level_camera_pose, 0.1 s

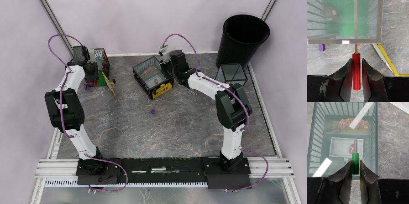R 20 786 652, -49 49 72, 82 -1 57, 11. L -358 814 638, -3 81 59, 100 -1 6, 14. Camera 949, -4 86 50, 100 4 0
R505697413451549572582499557011 L411703410497581559600499506014

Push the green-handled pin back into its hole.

R505698413451549572582499557000 L410702411496580560600500507000
